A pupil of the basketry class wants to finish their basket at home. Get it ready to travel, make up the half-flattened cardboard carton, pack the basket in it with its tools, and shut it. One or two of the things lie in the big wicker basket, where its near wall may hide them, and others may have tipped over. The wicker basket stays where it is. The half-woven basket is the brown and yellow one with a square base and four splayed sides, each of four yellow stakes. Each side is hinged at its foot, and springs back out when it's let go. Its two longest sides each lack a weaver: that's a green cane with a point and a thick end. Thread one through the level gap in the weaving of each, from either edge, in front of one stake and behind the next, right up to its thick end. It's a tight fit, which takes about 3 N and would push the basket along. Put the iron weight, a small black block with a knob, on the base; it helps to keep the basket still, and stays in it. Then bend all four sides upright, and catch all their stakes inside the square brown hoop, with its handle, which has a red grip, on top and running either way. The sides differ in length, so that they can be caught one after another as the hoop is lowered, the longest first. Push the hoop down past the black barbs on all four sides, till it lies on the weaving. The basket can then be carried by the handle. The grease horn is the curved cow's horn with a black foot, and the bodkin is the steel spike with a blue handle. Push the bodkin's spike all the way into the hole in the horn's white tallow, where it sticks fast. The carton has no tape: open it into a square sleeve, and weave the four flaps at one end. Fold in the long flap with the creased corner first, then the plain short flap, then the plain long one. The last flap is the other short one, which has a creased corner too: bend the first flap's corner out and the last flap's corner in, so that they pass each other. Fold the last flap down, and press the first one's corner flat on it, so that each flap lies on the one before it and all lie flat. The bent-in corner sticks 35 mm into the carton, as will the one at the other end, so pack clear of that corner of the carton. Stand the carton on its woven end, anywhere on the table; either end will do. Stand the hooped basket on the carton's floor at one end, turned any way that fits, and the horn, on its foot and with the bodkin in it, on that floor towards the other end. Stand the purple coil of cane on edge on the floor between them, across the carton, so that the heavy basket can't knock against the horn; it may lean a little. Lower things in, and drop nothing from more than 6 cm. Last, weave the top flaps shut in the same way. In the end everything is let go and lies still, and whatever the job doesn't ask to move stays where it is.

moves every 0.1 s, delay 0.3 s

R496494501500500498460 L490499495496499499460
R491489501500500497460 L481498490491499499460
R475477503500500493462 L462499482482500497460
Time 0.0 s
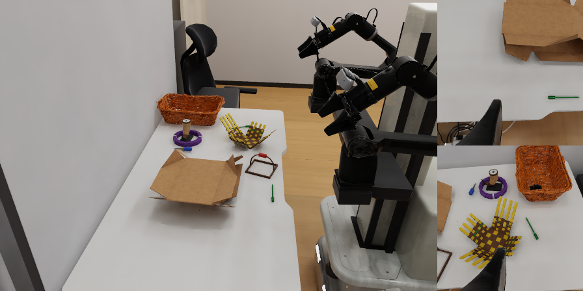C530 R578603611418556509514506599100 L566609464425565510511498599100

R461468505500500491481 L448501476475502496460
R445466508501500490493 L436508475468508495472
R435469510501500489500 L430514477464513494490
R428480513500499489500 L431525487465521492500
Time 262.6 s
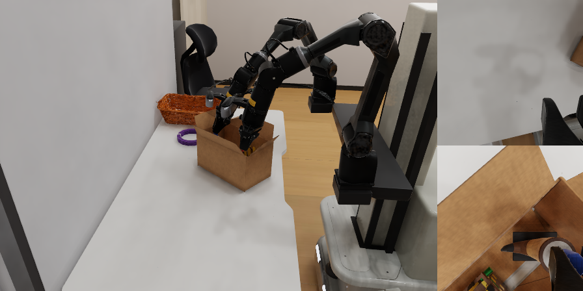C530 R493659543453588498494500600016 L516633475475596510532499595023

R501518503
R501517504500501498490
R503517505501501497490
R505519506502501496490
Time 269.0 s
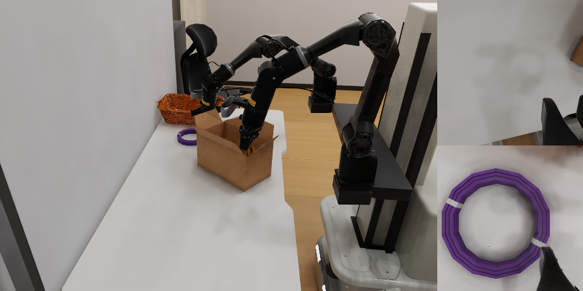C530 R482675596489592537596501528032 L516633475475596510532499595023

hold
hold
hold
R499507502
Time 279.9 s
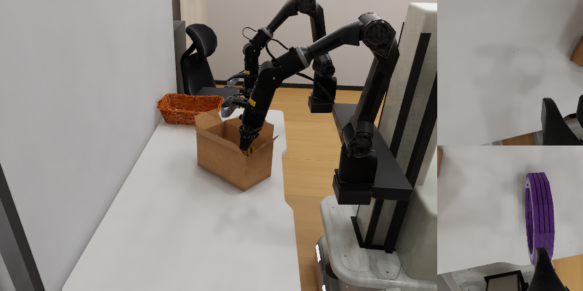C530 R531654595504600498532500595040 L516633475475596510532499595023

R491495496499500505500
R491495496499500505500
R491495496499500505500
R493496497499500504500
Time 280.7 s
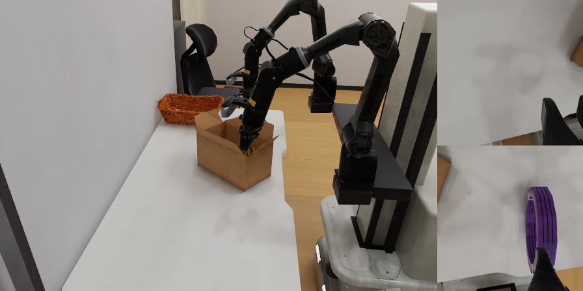C530 R528653594498600500530500595040 L516633475475596510532499595023

hold
R500508500
R500517499
R502531499
R505543499
R507541500
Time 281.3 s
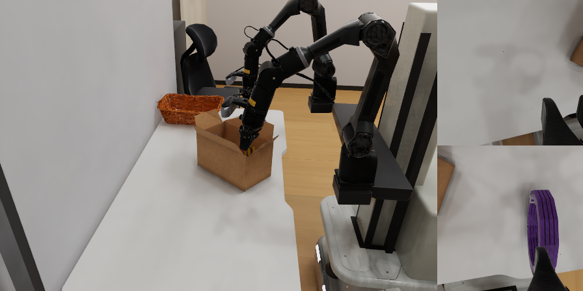C530 R527654594496600500530502595040 L516633475475596510532499595023

R506534501500501497500
R506521501
R506512502
R507507501
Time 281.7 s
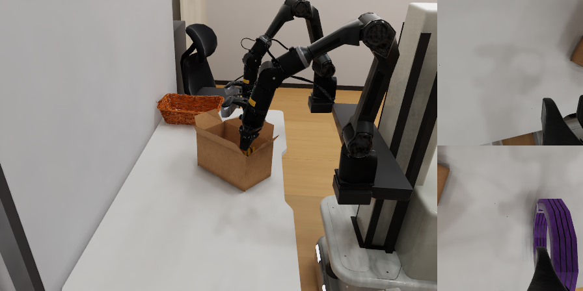C530 R527665593496600499531502595040 L516633475475596510532499595023

R507506502
R507506502
R507506502
R506505501
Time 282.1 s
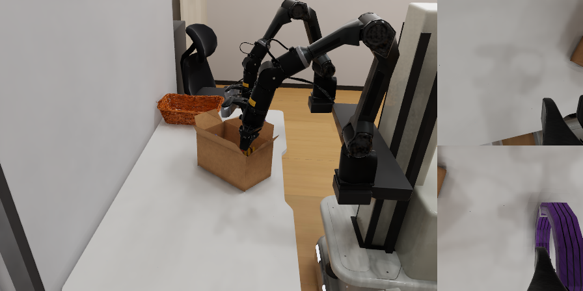C530 R527667593496600499531502595040 L516633475475596510532499595023

R504503500
R502502500
hold
hold
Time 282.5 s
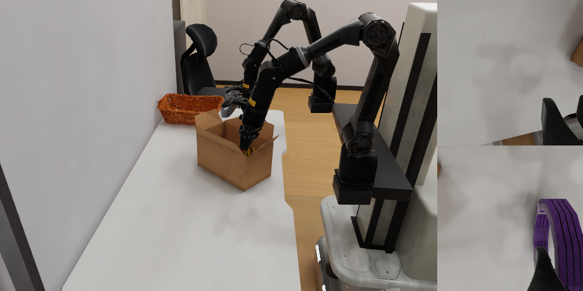C530 R528668593498600500531501595040 L516633475475596510532499595023

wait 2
R500500500500500501460
R500500500500500500460
R500499500500500500476
R500499500500499500481
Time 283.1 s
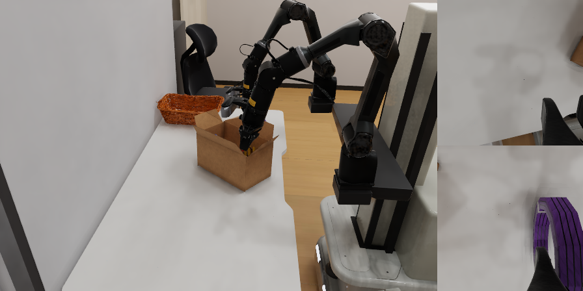C530 R528668593498600500531501595024 L516633475475596510532499595023

R500499500500500500481
R500499500500500500481
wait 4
R500494500
R500489500
R498475498500497502490
R497464496500495502490
R494452491499488505490
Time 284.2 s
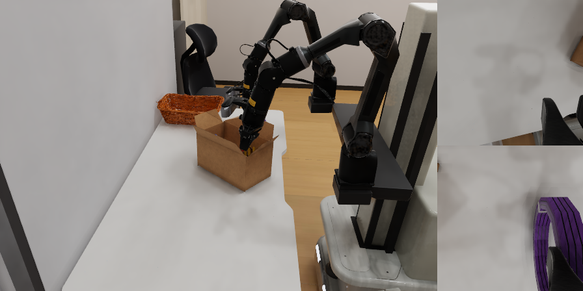C530 R528667593498600500531501595020 L516633475475596510532499595023

R491445485499482507490
R488435481498477510490
R488427478498474511490
R486423474498472512490
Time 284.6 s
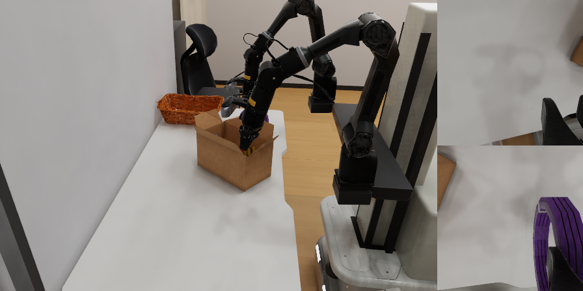C530 R527654591493600498521503598020 L516633475475596510532499595023

R486423469498472512490
R481434457498472512490
R477444446497472511490
R475457440497473511490
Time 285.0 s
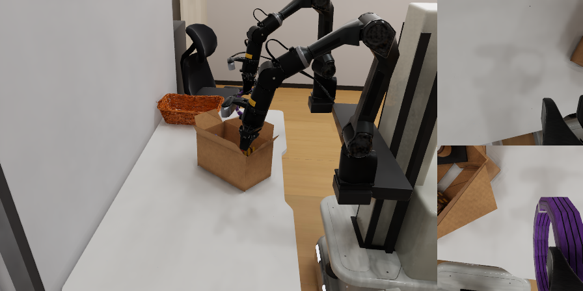C530 R522630583481598492491507599020 L516633475475596510532499595023

R476468439498474511490
R482486445498477509490
R485499450499480508490
R487508455498483507490
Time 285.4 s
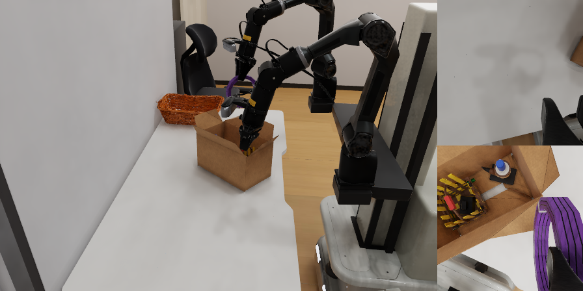C530 R515614565473594482461507592020 L516633475475596510532499595023

R486511456497484508490
R486511456497485509490
R486510456497485510490
R487507462497487509490
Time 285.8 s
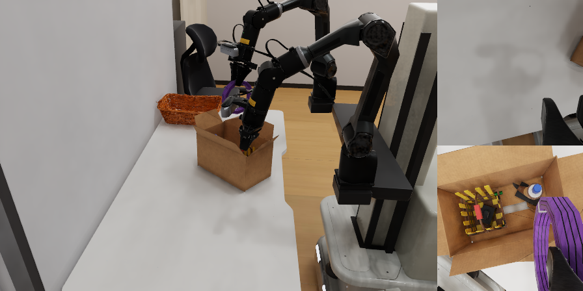C530 R512617550472593475442505582020 L516633475475596510532499595023

R488504469497489508490
R491499480497493505490
R493496488498497504490
R494494493498499503490
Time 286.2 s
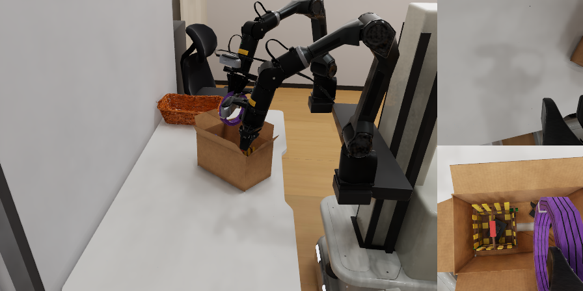C530 R510623539471591470431502572020 L516633475475596510532499595023

R494494494498499503490
R494494495498499503490
R495494495498499503490
R496495496499500503490
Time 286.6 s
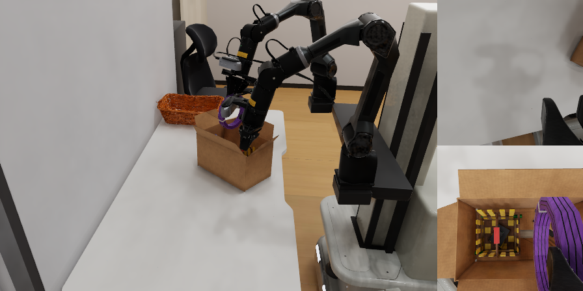C530 R509623537471590468429502570020 L516633475475596510532499595023

R497497497
R498498499
hold
hold
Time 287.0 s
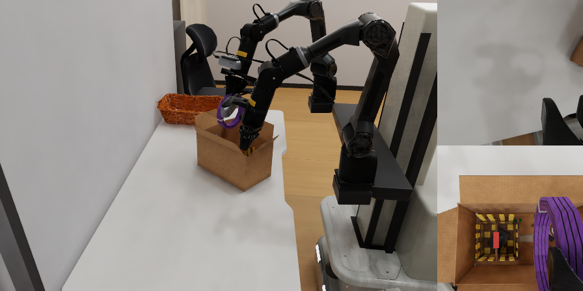C530 R508622536469589467428501570020 L516633475475596510532499595023

hold
R500509500
R500517500
R500533500
R501545501
R501551501
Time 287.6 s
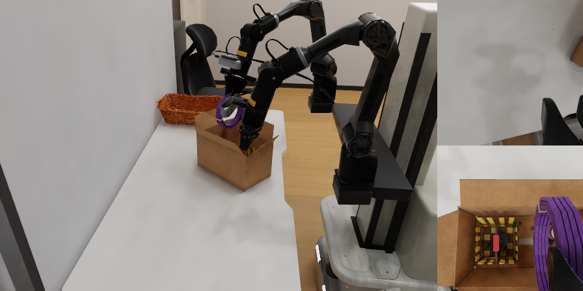C530 R508623536467588466429500570020 L516633475475596510532499595023

R502552501
R501548501
R501545501
R501541501
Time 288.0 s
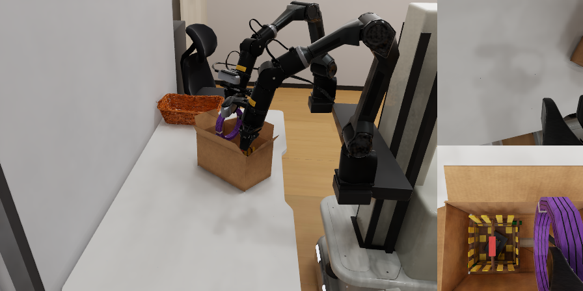C530 R508638536468589467429500570020 L516633475475596510532499595023

R501539501
R501536501
R501533502
R502529503
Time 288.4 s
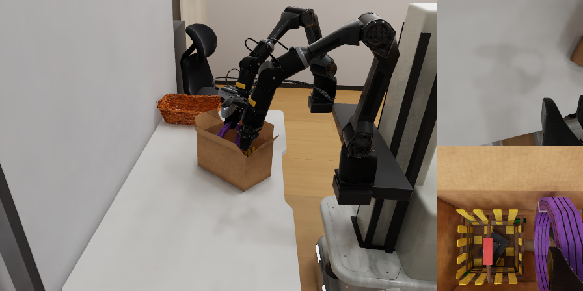C530 R508652535468589467428500570020 L516633475475596510532499595023

R502526503501501498490
R502521503
R502517503
R501510502
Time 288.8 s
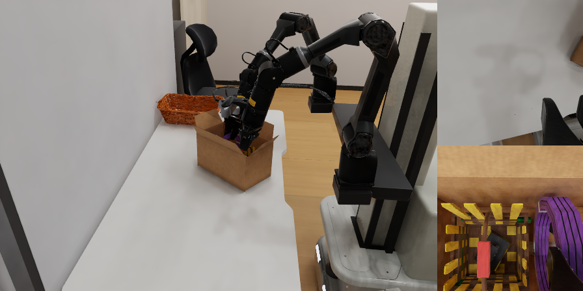C530 R508662535468589467428500569020 L516633475475596510532499595023

R500505502
R501503502
R501503503
R501504503
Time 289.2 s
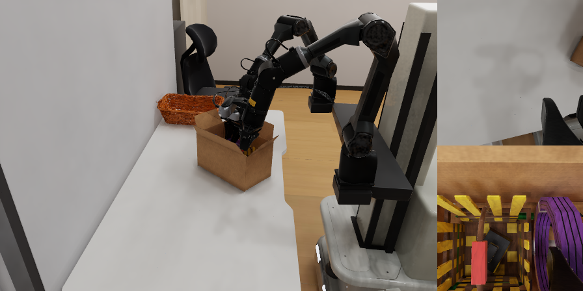C530 R508665535468589468428500570020 L516633475475596510532499595023

R501504503
R501503503
R502503503
R501503502
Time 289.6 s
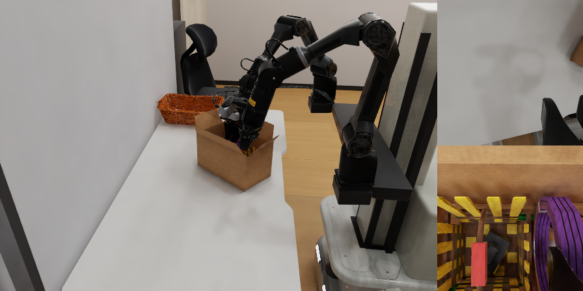C530 R508665535468589467428500570020 L516633475475596510532499595023

R502503502
R502503502
R501503502
R501503502
R501502502
R501502502
R501502502
R501502502
R501501501500500500514 L500500500500500500476
R500500500500500500513 L500500500500500500476
R500500500500499500510 L500500500500499500491
